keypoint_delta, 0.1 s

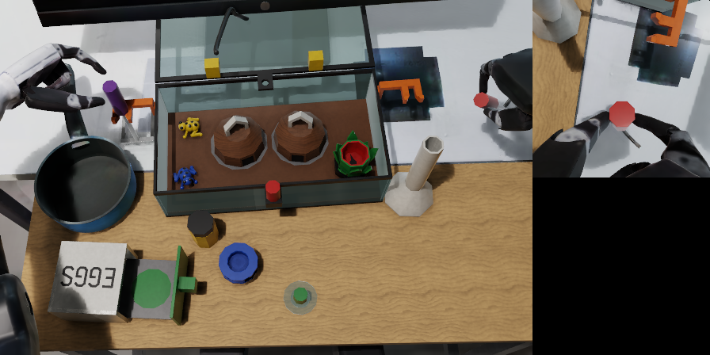R 288 723 434, -12 95 29, -22 -31 93, 19, tips 15 96 170, 16 134 185, 0 93 117, -19 97 120, -36 103 117. L -263 691 452, 86 51 5, -5 0 100, 42, tips -4 89 165, -3 148 176, 10 97 112, 24 100 112, 41 104 109. Camera 874, -3 91 40, 100 4 0

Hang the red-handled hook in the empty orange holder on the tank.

R488492508460491505471504470i500500500m500500500 L500500500499500506500500493t500501500i500499500
